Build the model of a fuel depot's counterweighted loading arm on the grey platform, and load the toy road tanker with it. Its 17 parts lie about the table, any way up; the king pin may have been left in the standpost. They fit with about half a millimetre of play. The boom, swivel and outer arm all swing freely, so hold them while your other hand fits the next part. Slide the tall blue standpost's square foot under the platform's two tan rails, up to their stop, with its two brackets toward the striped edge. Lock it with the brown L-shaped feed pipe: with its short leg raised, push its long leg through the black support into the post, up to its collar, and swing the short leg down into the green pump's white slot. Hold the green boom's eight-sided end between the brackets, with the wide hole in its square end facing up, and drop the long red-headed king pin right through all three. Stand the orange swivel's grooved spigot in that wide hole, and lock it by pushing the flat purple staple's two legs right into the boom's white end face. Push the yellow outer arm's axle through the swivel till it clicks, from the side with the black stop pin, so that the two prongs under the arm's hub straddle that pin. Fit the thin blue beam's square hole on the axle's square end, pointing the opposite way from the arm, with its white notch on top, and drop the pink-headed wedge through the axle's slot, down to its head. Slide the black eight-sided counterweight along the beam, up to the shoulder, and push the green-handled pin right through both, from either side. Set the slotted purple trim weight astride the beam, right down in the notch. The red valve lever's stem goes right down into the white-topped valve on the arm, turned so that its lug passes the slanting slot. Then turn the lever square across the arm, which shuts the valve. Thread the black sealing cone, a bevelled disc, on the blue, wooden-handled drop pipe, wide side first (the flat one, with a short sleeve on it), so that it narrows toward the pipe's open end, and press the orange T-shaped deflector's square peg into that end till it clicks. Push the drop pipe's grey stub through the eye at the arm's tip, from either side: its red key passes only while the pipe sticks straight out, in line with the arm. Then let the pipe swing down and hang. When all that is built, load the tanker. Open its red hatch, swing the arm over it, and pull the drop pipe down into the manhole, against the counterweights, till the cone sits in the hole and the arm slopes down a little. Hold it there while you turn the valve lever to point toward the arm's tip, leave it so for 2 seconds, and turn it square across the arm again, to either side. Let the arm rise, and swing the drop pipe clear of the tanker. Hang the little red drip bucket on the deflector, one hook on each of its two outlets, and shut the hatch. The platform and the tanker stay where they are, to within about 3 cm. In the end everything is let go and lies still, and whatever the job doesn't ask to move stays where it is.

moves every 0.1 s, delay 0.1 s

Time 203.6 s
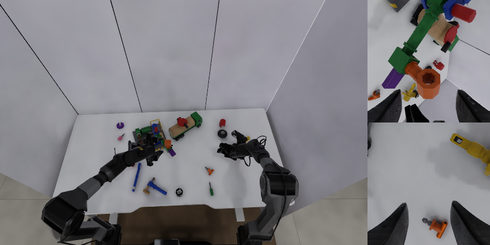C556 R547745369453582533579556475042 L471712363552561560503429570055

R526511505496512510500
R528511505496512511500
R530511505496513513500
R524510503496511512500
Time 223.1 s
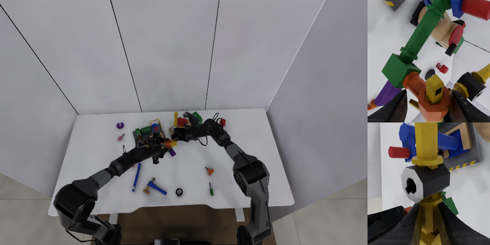C556 R485719377426565517567573511016 L477719368551562559506428570044

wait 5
L494491492502501501500
L488482484504502502500
L484488477505506505500
L483500473505509509500
L484513476506511513500
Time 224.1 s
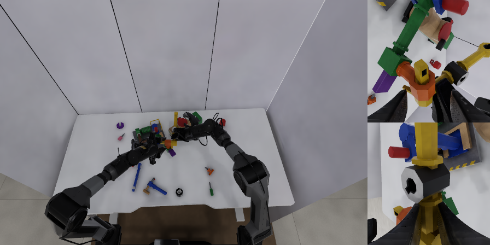C556 R485719377426565517567573511016 L473713365552558562508424564044

L485517479508511514500
L484520482510511516500
L481521484511511518500
L478523486510510520493
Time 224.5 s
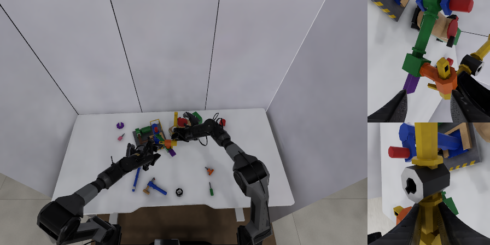C556 R485719377426565517567573511016 L468717358552559562526420554044

L477525486509510521493
L477527486508509521500
L477528486507510522500
L477528487506510522500
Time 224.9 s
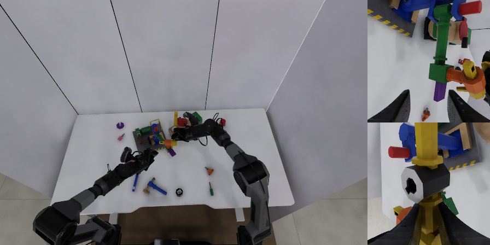C556 R485719377426565517567573511016 L462723354545563563549423541038

L478527487505510522500
L478527487504511523500
L478528488504511523500
L478527488503512524500
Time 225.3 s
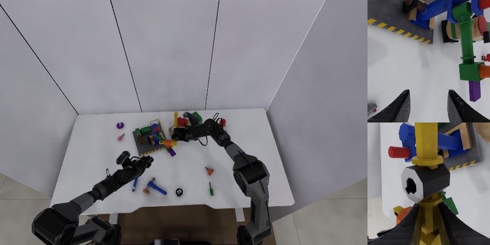C556 R485719377426566517567573511016 L455731350538568563568433531038

L478527489502512524500
L479527489501513524500
L480527489500513524500
L480528488498512524500
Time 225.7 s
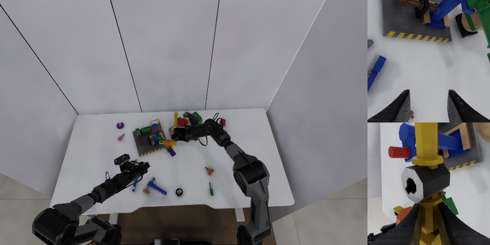C556 R485719377426566517567573511016 L448737348530572563585450516038

L480528488497512523500
L479528488496512523500
L481527488496512522500
L485521491496509516500
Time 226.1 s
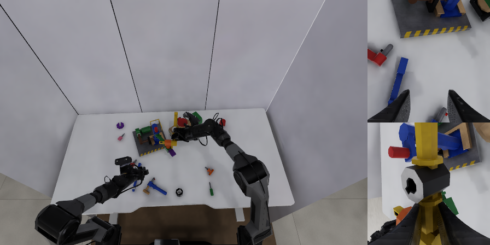C556 R485719377426566517567573511016 L443743346521577560596471504038

L487519491496507513500
L489518491496507512500
L488518490496507511500
L489517490496506510500
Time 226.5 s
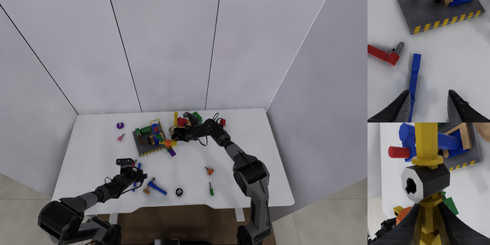C556 R485719377426566517567573511016 L439747345515580558599484496038

L491515491496506509500
L491515491496506509500
L491514491496506509500
L491514491495505509500
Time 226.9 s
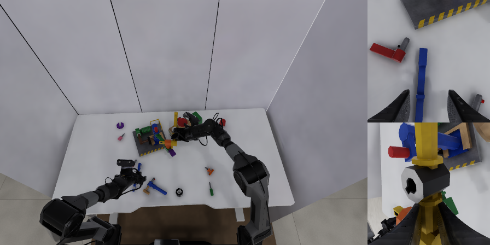C556 R485719377426566517567573511016 L437750344512582557599492490038

L493512492496504507500
L495511493496502504500
L497509494497501502500
L497508494497501502500
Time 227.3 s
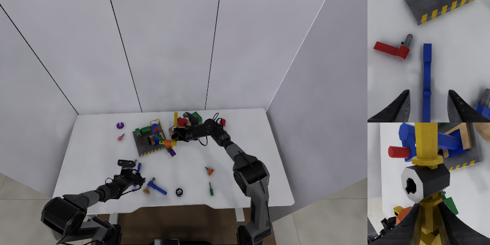C556 R485719377426566517567573511016 L436751343509583555599498487038

L497508494497501502500
L497508493497501502500
L498506495
L499504497
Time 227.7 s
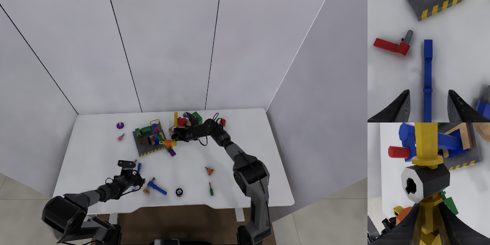C556 R485719377426566517567573511016 L435752342508584554599499487038

L500502499
L500500499
hold
hold
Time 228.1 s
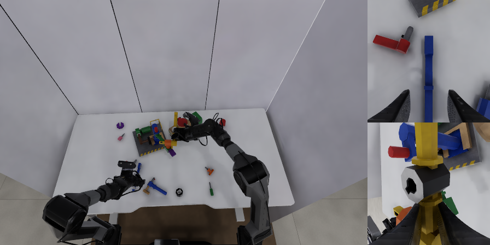C556 R485719377426566517567573511016 L435753342508584553599499486038

hold
hold
L500501501500500499487
L500503502500500500487
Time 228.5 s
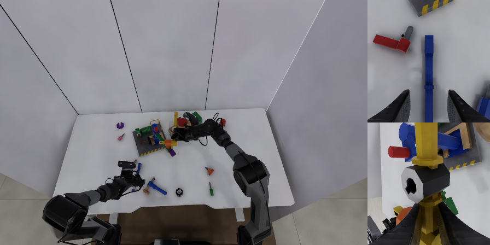C556 R485719377426566517567573511016 L435753342508584553599499486031

L501505504500500500493
L501506504
L501506505
L501506507
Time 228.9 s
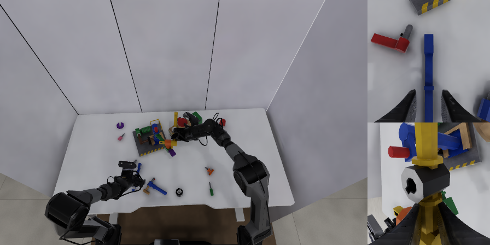C556 R485719377426566517567573511016 L435755342508585552599499486025

L501507508
L501507509502500499500
L502507511
L502507511
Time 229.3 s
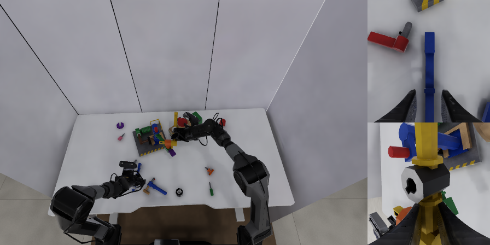C556 R485719377426566517567573511016 L435758343508585552599500486025

L502508511
L502508512
L502505511
L502504510
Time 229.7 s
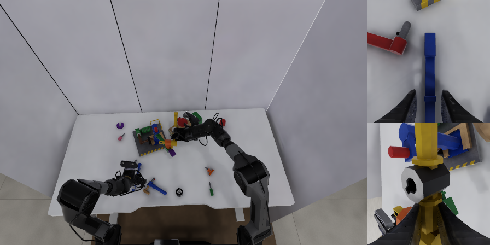C556 R485719377426566517567573511016 L435761345508585552599500486025

L502504510
L502505510
L502505510
L502505510
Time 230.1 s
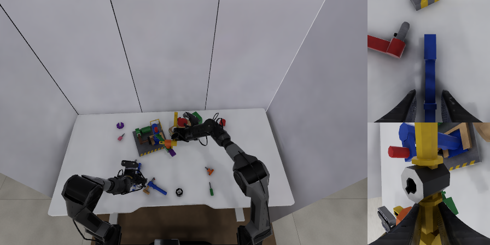C556 R485719377426566517567573511016 L435763346508585552599500486025

L502503509
L502501508
L502499506
L501499505501500499483
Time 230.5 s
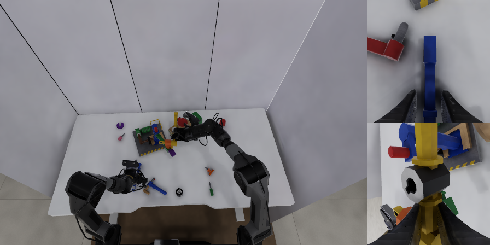C556 R485719377426566517567573511016 L435765348508585552599500486025

L501498505501500499483
L501498505501500499492
L501499504
L501500502
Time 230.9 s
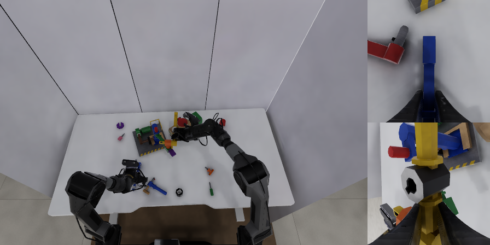C556 R485719377426566517567573511016 L436764349508585553599499486011

hold
L500500500500500500489
hold
hold
